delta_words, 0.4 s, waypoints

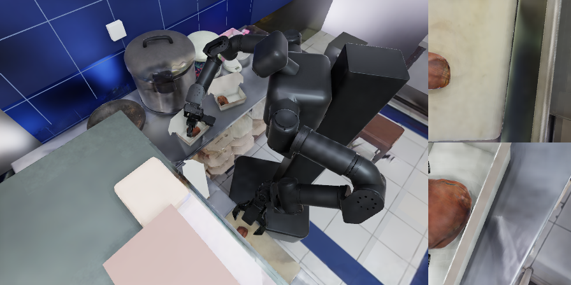R -136 1162 825, -9 98 16, -32 12 -94, 81. L 128 1083 220, -31 87 -38, -78 -1 62, 95. Camera 1194, 0 84 53, 100 0 0

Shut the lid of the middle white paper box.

R right 1 up 40 near 1 tipaway 0 close 1 L right 0 tipaway 0
